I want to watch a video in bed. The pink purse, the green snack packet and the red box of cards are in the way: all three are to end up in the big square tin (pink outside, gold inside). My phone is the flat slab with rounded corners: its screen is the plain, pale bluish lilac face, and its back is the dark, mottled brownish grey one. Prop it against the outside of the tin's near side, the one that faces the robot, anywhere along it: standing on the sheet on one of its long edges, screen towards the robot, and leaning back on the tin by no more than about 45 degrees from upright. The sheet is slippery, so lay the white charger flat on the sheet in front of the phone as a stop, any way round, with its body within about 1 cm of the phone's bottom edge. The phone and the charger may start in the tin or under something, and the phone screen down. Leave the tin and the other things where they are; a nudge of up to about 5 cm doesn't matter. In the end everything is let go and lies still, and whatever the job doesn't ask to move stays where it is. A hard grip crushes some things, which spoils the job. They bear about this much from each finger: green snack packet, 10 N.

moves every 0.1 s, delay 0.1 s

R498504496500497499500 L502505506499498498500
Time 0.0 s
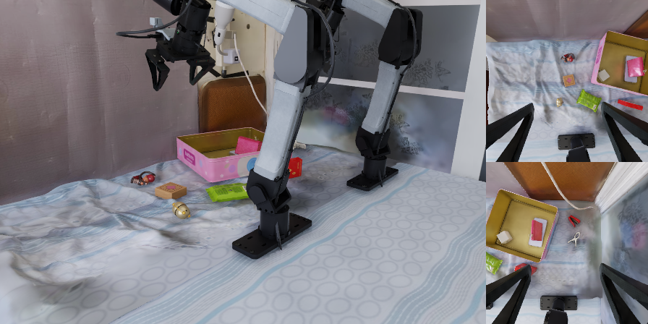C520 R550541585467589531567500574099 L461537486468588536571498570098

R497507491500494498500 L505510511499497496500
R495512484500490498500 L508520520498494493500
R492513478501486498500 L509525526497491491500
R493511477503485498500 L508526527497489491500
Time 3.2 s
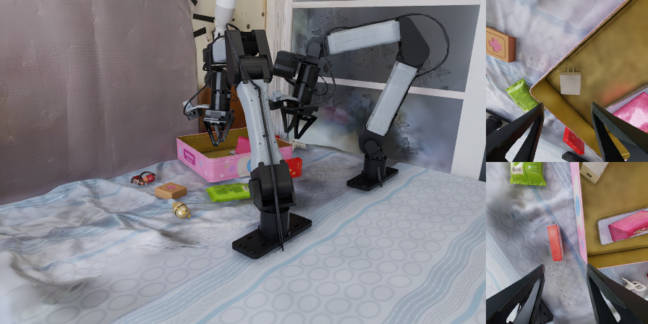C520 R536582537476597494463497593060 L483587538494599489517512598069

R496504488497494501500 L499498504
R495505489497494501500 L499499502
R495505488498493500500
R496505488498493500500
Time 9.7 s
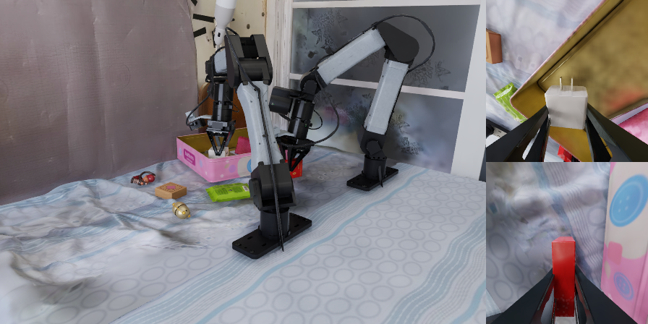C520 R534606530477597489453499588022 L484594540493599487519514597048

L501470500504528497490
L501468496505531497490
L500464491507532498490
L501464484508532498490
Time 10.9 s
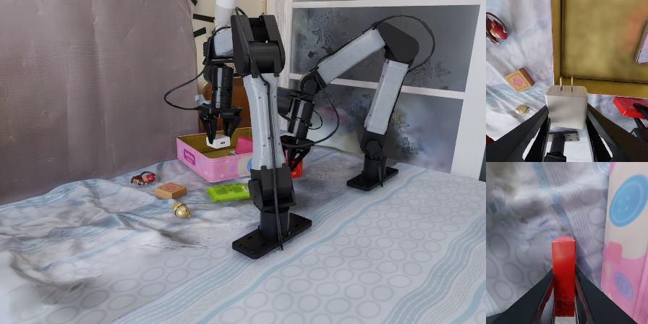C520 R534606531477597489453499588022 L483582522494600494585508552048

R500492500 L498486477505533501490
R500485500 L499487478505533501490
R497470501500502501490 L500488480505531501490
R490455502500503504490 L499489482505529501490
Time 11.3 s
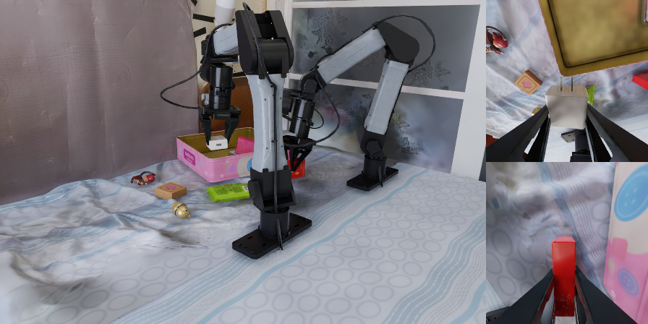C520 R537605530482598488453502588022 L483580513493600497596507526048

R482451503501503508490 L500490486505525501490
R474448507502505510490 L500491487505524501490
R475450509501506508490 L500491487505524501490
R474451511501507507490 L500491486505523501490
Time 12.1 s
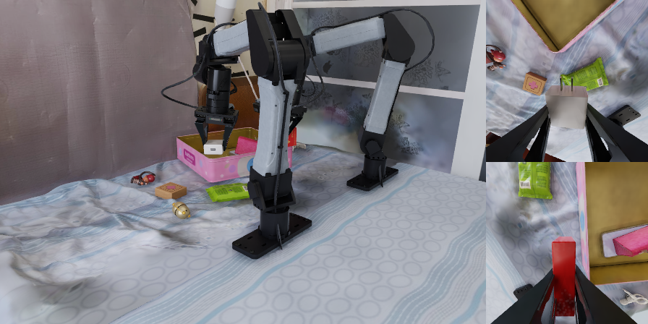C520 R527582534480597490461501592022 L482579501493600502599508486048

R459480526502508504490 L501493495505515501490
R458484527501508503490 L501493497505513501490
R458488528501508503490 L501493500505509501490
R458490528501508503490 L501492502505507501490
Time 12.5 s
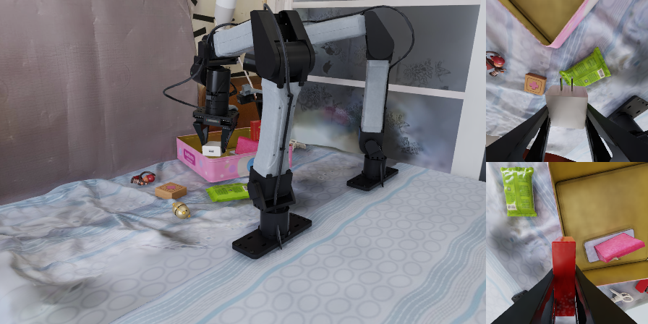C520 R515578541479597492468501595022 L481579498493600503596508474048

R458492528501508503490 L501493503505504500490
R458495528501507503490 L501493503505503500490
R458498529502508503490 L501493503505503500490
R458500529502508503490 L501493503505503501490
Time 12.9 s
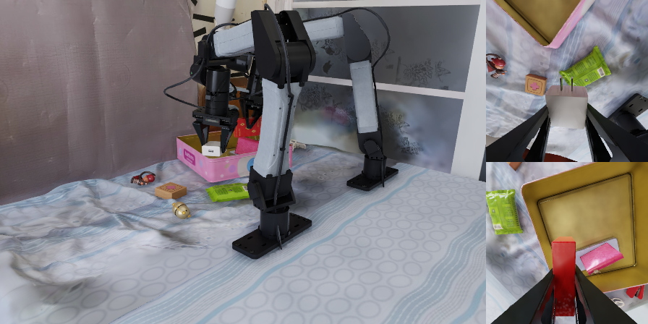C520 R503578549478597494475501597022 L481579498493600504596508472048

R459503529502508503490 L501494503504502501490
R460505529501508503490 L501496502
R461506529501508503490
R462510528501508503490
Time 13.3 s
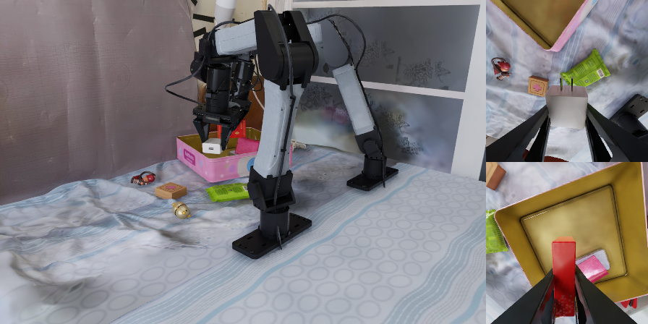C520 R490582556478597495482500598022 L482578499492599507595510470048

R463513527501508503490
R465515526501508502490
R468520525502508503490
R473521522502508503490
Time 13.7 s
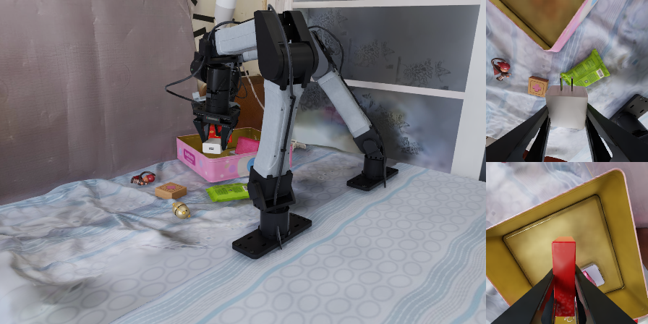C520 R480589563477597497488501599022 L482578499492599507595510470048

R477519519502507503490
R481512516502506503490
R485509514502505504490
R487507513502504504490
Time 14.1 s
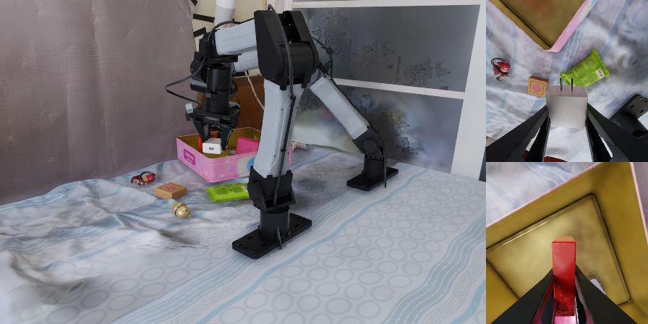C520 R475597566478598498494501600022 L482578499492599507595510470048

R490508512502503503490
R494512510501503501490
R495513509501503501490
R496514508
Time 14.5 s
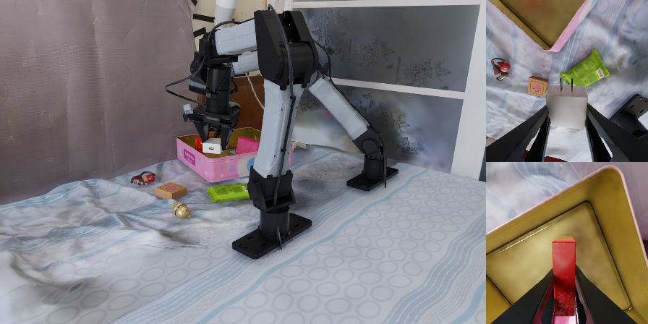C520 R472599567475597499495499600022 L482578499492599507595510470048

R498515508
R499516507
R500515507
R500511507
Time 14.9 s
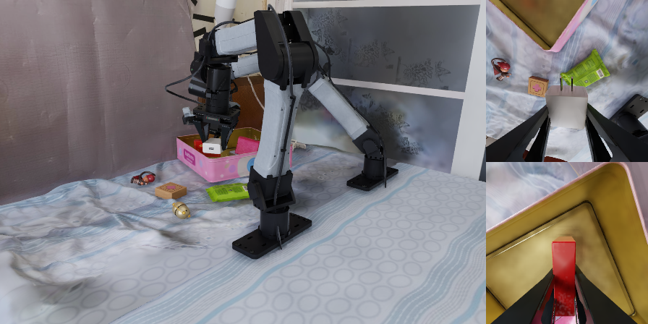C520 R471601567474597500496499600022 L482578499492599507595510470048

R500508507
R499507507
R499507507
R499506507
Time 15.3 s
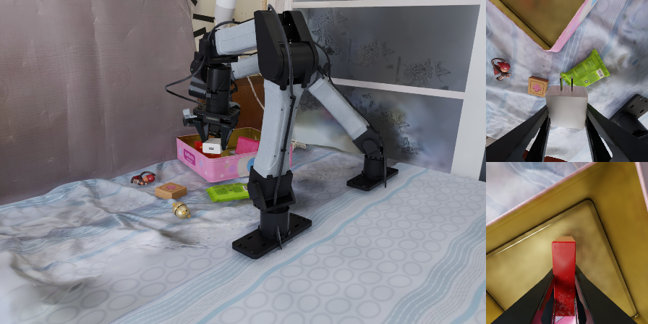C520 R472602567475597500496499600022 L482578499492599507595510470048

R500506506
R500504504
R499502501
hold
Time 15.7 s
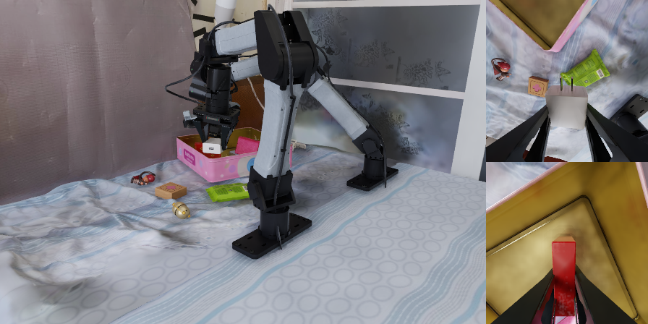C520 R472604569475597500497499600022 L482578499492599507595510470048

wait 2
R499499500500500500526
R499499500500500500526
R499499500500500501520
R499498500
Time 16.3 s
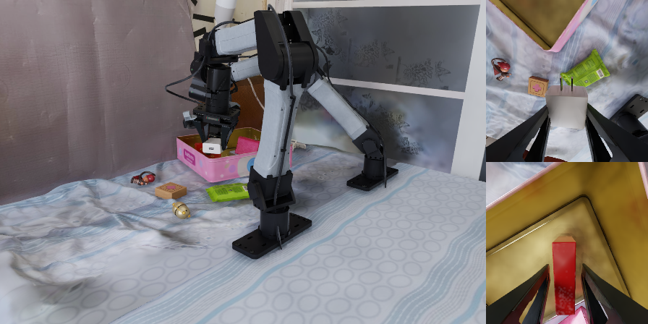C520 R472604569475597500498499600046 L482578499492599507595510470048

hold
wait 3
R501492499 L506499504500503500490
R501486500 L512499508500505500490
R501474500500501500500 L523499515500509500490
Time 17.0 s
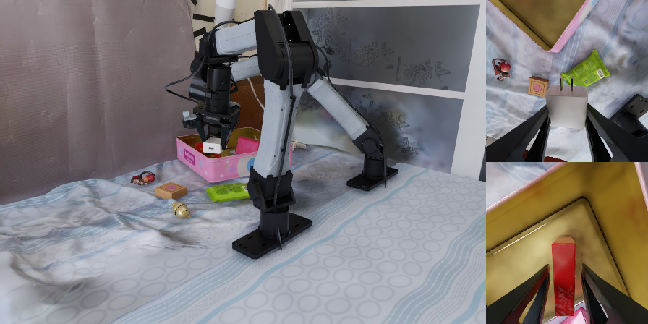C520 R472604569476597500498499600046 L482578499492599508594510469048

R498462501500502501500 L532500520500511499490
R494459503501502503500 L531500519499510499490
R497466504500505502500 L531503519499510499490
R503474503499508500500 L533506520498510499490
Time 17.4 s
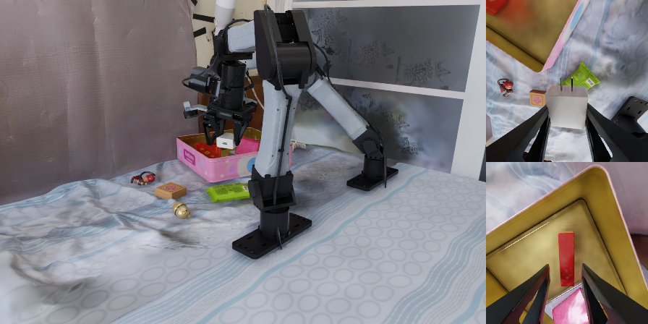C520 R473595569478597499499500600046 L492576506493599511589511456048

R506477504499511499500 L536508522497511499490
R511482505499514498500 L536510523497511499490
R514483506499516498500 L535512523498512500490
R518483506498517497500 L534514522498512500490
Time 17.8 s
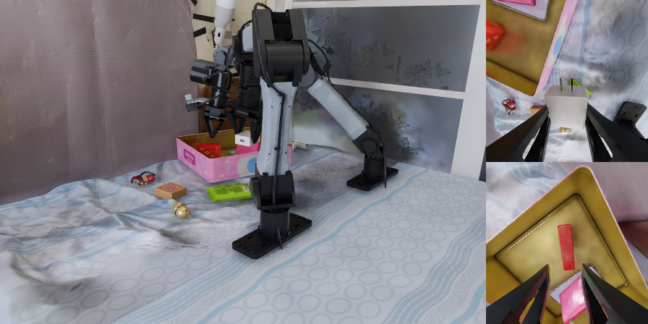C520 R477590569482598499512503599046 L505578515495599512580511441048

R522482505498517497500 L534517521497512500490
R524480505499518498500 L533520520497512500490
R526479504500517498500 L533523519497512500490
R526477503500518498511 L530528516497513500490
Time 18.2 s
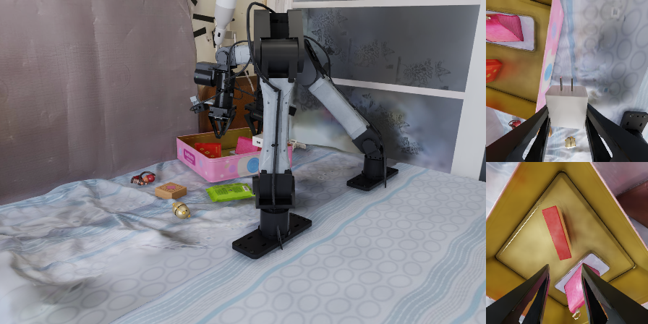C520 R482591570489599499526504596046 L515581522497599513571511431048

R527479503500518498511 L527533515497513500490
R527482503500518498505 L524536511496514501490
R528484504501518498508 L519543503493514501490
R526484504501517498508 L513547495492513502490
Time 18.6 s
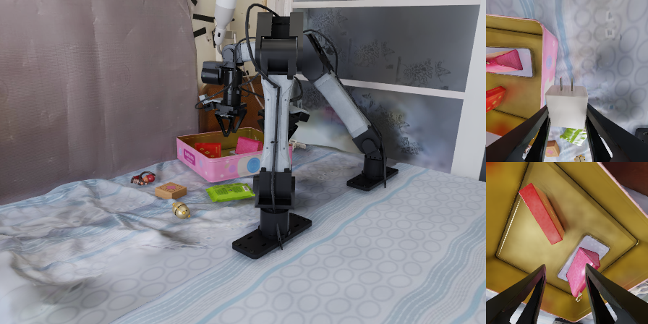C520 R490590571494600499543504590059 L524588531499598518562515423048

R524484503501516498500 L509547490491512502490
R518484503502513499500 L507539488492510501490
R518485502502512499507 L505534487492508501490
R518486502502511499507 L503531486493506501490
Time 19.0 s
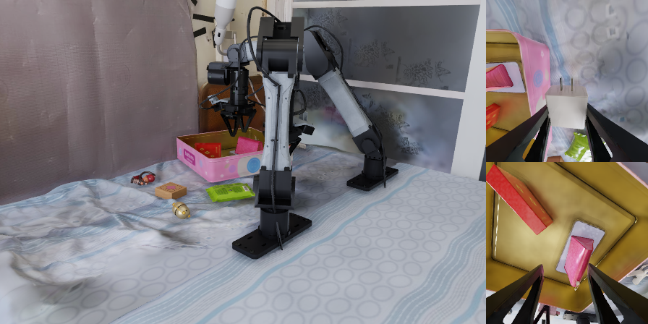C520 R496590572499600499556502583066 L527597533499599517554515417048

R518485502502510500500 L503531485492505500490
R516485503502509500500 L502529484492504500490
R514485502502508500500 L503527485492504500490
R510485502502506501500 L503524485493504500490
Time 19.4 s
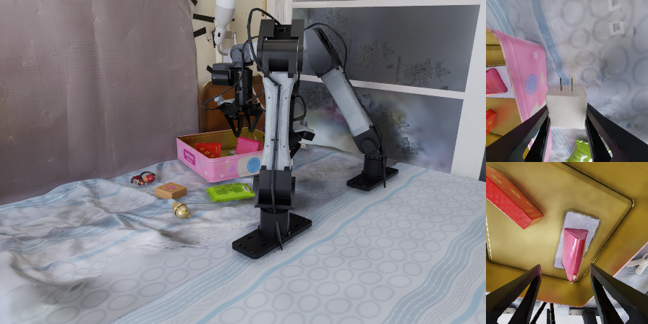C520 R501590572502600498564500577071 L527601533499599517552515416048

R511486501502506501506 L503524485493503500490
R512486502502506501506 L503524484492503500490
R512486502502506501500 L503525484492503500490
R508485502503504501500 L502523484492503500490
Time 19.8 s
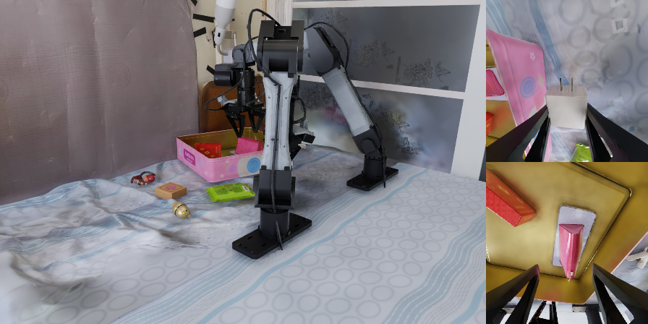C520 R503591572504600498568499573076 L527602534499599517552515416048

R506485502503502502500 L502521484493503500490
R504485501503501502500 L503519484493503500490
R504485501502501502500 L503518484493502500490
R504485501502501502500 L502517484493502500490
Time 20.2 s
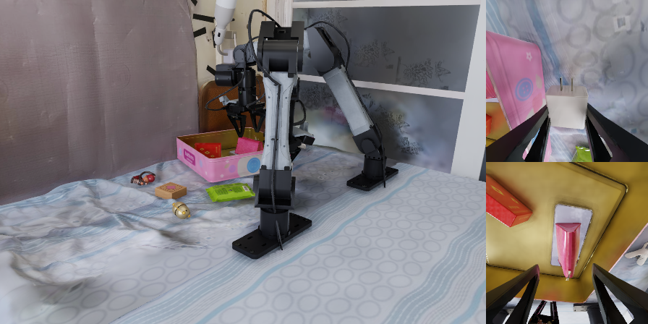C520 R504591572505600498570498571076 L527604533499599517551515415048

R504485501502500502500 L502517484493502500490
R502487501502500503500 L502514488494502500490
R501492501 L502509492496502499490
R501498501 L502504496
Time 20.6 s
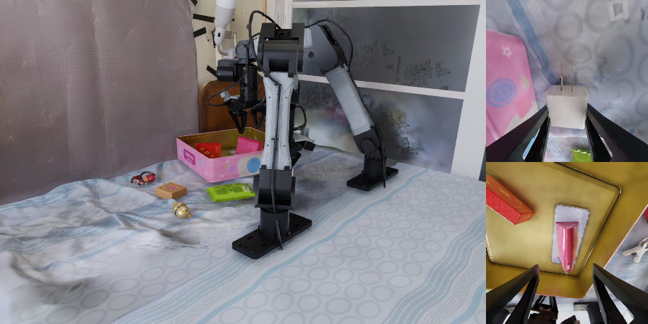C520 R505586573502600500571498571076 L527607530499599512550511414048

R501502500 L501502498
R501503500 L501500499
R501503499
R500502499
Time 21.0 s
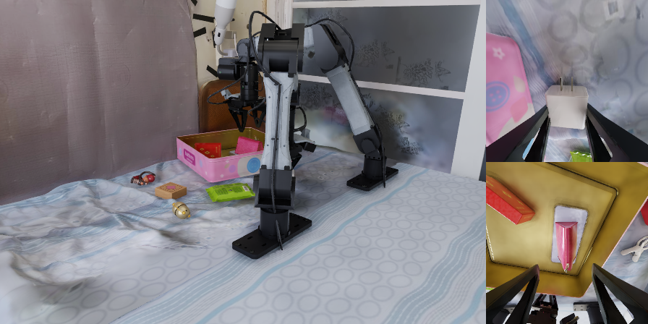C520 R505586573502600500571498571076 L528608530500599511549510414048

hold
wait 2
R500506500 L499501501
R500511501 L498501502
R501521501 L498502503
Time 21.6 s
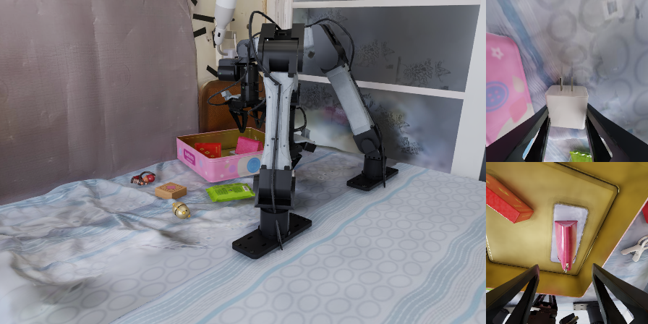C520 R506588572503600500571498571076 L528608530500599511549509413048

R500527502 L498501504
R502529501 L498500504
R502528501500500499500 L498499504
R501524501 L499499504
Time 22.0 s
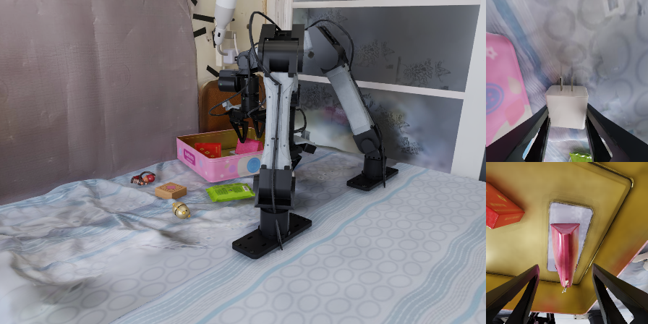C520 R506596573503600500571498570076 L528609529500600510549509413048

R500522501 L499499504
R500522501 L499499504
R501523500 L499499504
R501521500 L500499504501500500519
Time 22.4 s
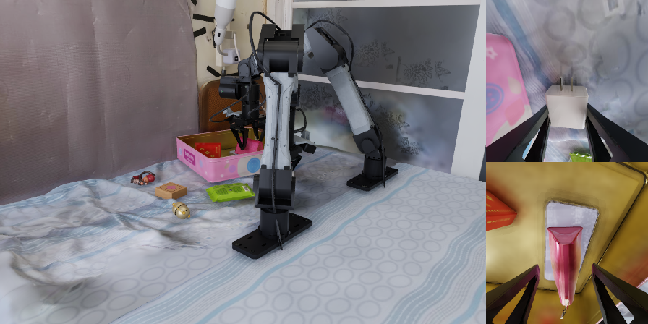C520 R506602573502600501571498570076 L528609529500600510549509413048

R502519500 L500499504501500500519
R501516500 L500499503501499500516
R501514500 L500497503
R501512501 L499493503502499501500
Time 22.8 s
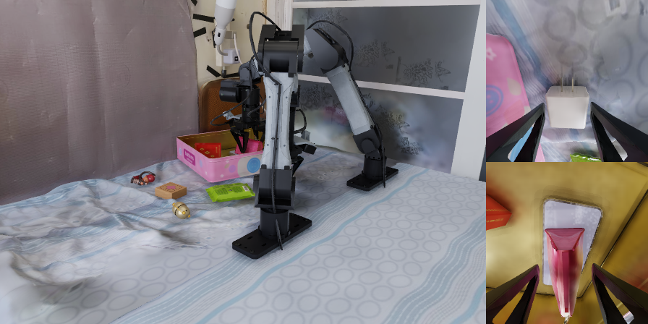C520 R506604573501600501571498570076 L528609530500600510549509413066

R500512501 L499490503
R500512501 L499480503505500502500
R500512500 L499470503507500503500
R500511500 L498457504507500504500
R500506500 L497446505507501504500
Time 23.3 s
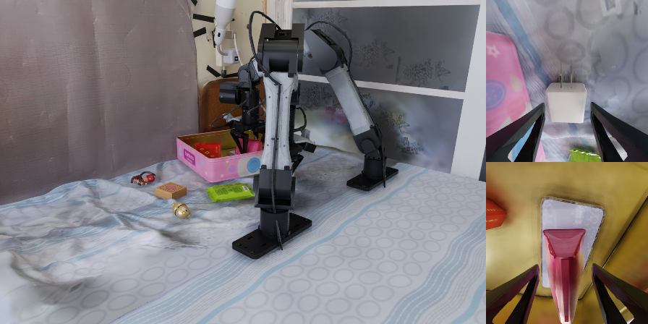C520 R506606573503600500571498570076 L527606529499600509549509413066

R500503500 L499456507507501503500
L494458502506502502500
L489458493502504501500
L487459493501504501500
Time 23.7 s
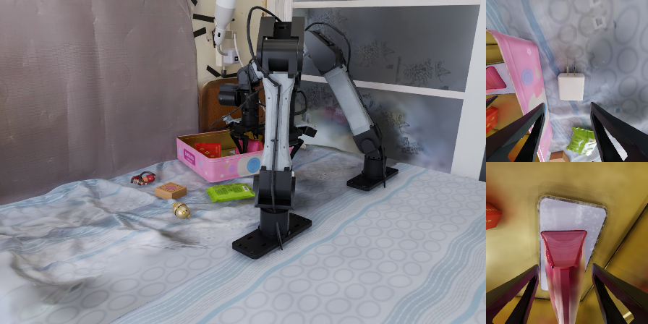C520 R506607573503600500571498570076 L526594527497600509547509412066

L480463491503504499500
L474471484502505498500
L473476479500506498500
L473484476500507498509
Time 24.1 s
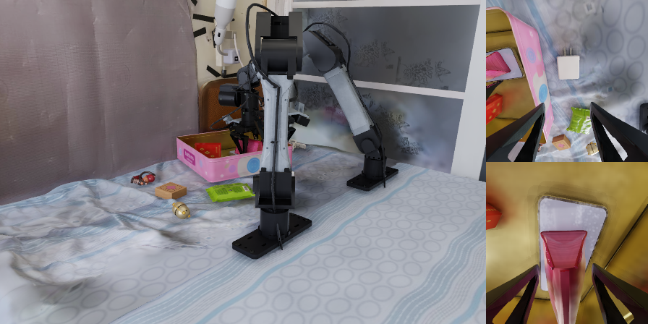C520 R506607573503600500571497570076 L518585523499600508545507411066

L473492473499508497509
L471498468498508497500
L471504464497508497509
L472508464497509496509
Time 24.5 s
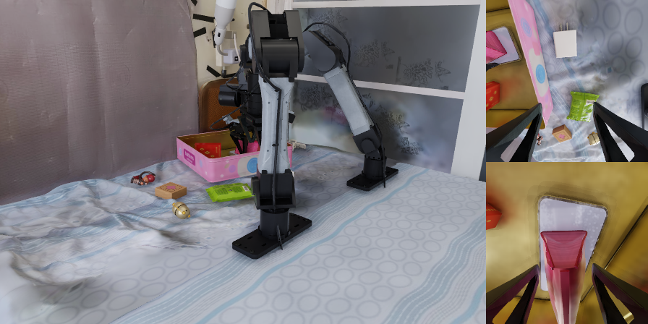C520 R506607573503600500571497570076 L507584516502600506542505410078

L474509465497509496500
L485506474497508497500
L489505477498508497509
L490506478498507497509
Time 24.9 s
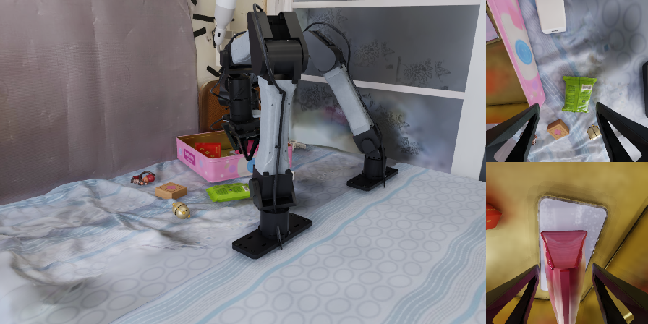C520 R506607573503600500571497570076 L499586509504600504539502408085

L488507476498506497500
L491506478499506497500
L494504481499505497500
L497503485499504498500
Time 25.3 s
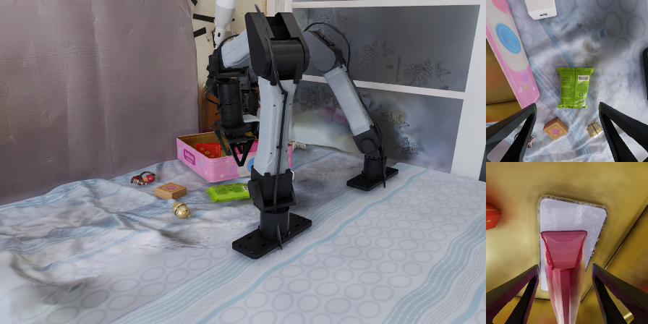C520 R506607573503600500571497570076 L494588505507600502535499406091

L498503486499504498508
L499503486499503498508
L499503486499502498500
L499503486499502498500
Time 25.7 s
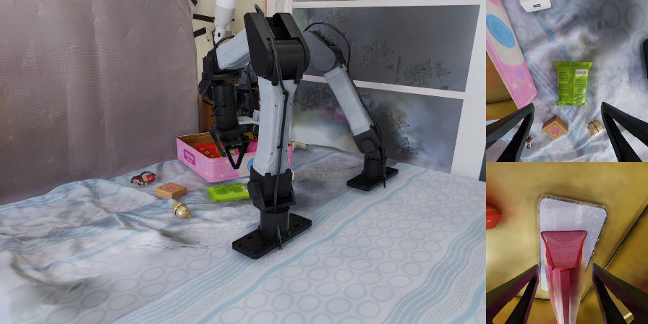C520 R506607573503600500571497570076 L491589503508600502533499406097

L499503486499502498500
L501503488
L504502491
L505501492
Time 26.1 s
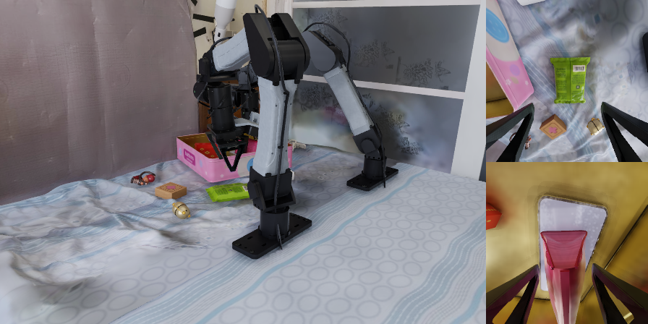C520 R506607573503600500571497570076 L489590501508600501532498405097

L505501492
L505501492
L505501492
L503500494
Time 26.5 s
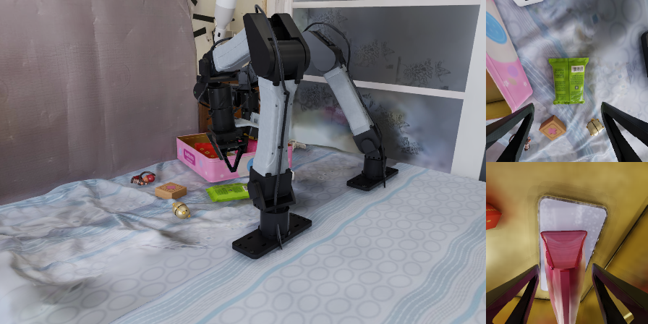C520 R506607573503600500571497570076 L490590500509600501531498405097

L502499497
L501500498
hold
hold
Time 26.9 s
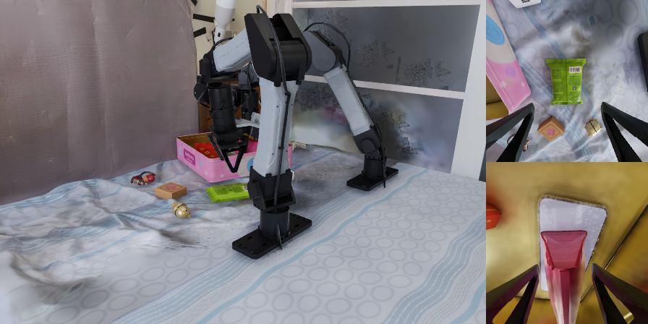C520 R506607573503600500571497570076 L491590499510600501531498405097

hold
hold
R500500500500500500460 L500504500
R500500500500500500460 L500508500
